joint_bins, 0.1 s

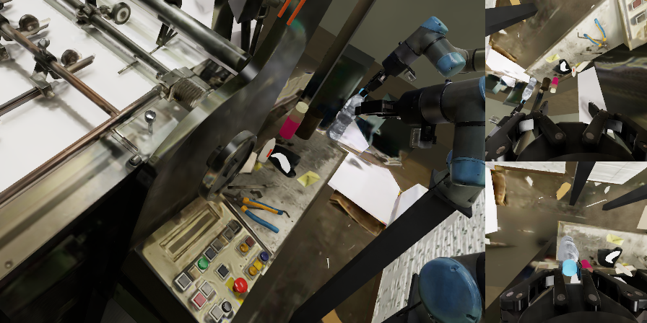R joints 63 -92 130 -138 -84 -33, 462 -364 272, 20 3 -98, -12 99 1, 31. L joints 50 -111 146 -172 -94 -3, 402 123 396, 52 -51 -69, 64 76 -8, 88. Camera 411 999 714, 19 -78 -60, -78 -49 39

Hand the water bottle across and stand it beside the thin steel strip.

139 125 128 130 126 139 1 126 150 128 103 121 135 255
